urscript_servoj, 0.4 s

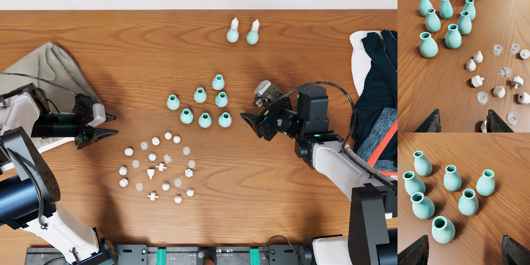R joints 6 90 39 10 -36 -24, 367 -112 117, 55 64 -54, 74 -67 -4, 59. L joints 25 111 70 -68 57 111, 318 240 122, 19 -83 -52, -97 -24 2, 38. Camera 24 30 908, 33 -1 -94, 0 -100 1
servoj([0.1025, 1.5740, 0.6746, 0.1824, -0.6212, -0.4208]) # right
rq_move(98) # right
servoj([0.4345, 1.9430, 1.2245, -1.1886, 0.9931, 1.9342]) # left
rq_move(154) # left

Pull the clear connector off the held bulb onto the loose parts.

servoj([0.0964, 1.5426, 0.6816, 0.1671, -0.6418, -0.4362]) # right
rq_move(96) # right
servoj([0.4355, 1.9514, 1.2603, -1.2090, 1.0169, 1.9344]) # left
rq_move(153) # left
